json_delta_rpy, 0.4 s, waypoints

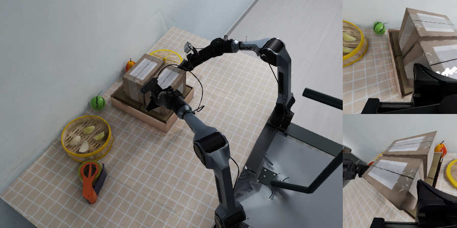R 509 -198 172, 63 60 -49, 47 -80 -37, 0. L 506 11 174, 64 -34 -69, -25 -94 23, 0. Camera 1 692 1140, 32 -53 -79, -85 -52 0

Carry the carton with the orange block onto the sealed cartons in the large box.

{"right": {"position": {"x": 2.0, "y": -27.4, "z": -0.3}, "rotation": {"roll": -0.4, "pitch": -0.2, "yaw": -1.1}, "grip": 0.15}, "left": {"position": {"x": 3.3, "y": 22.7, "z": -2.4}, "rotation": {"roll": -1.2, "pitch": -0.7, "yaw": 0.1}, "grip": 0.15}}
